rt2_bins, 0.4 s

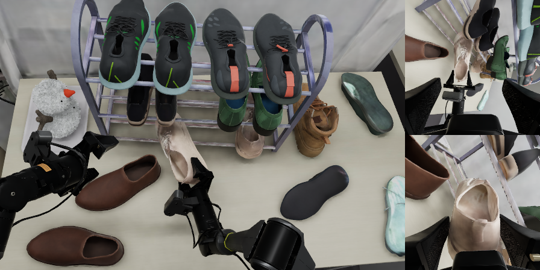R 329 -51 123, 94 24 -23, 31 -41 86, 76. L 284 153 347, 54 -57 -62, 37 -50 78, 100. Camera -3 6 1046, 43 -10 -90, -5 -99 9

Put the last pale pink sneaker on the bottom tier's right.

0 157 144 122 132 122 113 165 128 128 128 128 128 128 0
